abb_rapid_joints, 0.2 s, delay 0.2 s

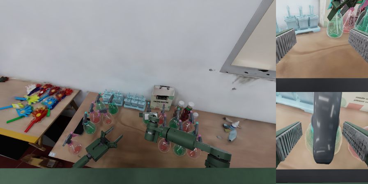R joints 133 -112 17 29 -1 -51 -107, 647 -78 101, 61 2 -79, 4 -100 0, 69. L joints -67 -83 126 -78 6 -23 2, 483 142 129, 75 -63 -19, -64 -77 1, 82. Torso joints 368. Base. Camera 111 0 926, 69 0 -73, 0 -100 0
T_ROB_R: MoveAbsJ [133.1,-112.0,16.6,29.4,-0.8,-50.8,-106.6], vmax, fine, tool0;
T_ROB_R: g_MoveTo 69.1;
T_ROB_L: MoveAbsJ [-67.2,-83.1,125.9,-78.2,6.3,-23.1,2.1], vmax, fine, tool0;
T_ROB_L: g_MoveTo 82.0;
Set_torso [367.9];
Set_base [0.0,0.0,0.0];

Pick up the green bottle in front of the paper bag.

T_ROB_R: MoveAbsJ [133.2,-112.3,16.4,28.8,-0.8,-50.5,-106.5], vmax, fine, tool0;
T_ROB_R: g_MoveTo 51.3;
T_ROB_L: MoveAbsJ [-70.9,-77.4,131.5,-77.1,6.9,-24.3,-1.7], vmax, fine, tool0;
T_ROB_L: g_MoveTo 85.2;
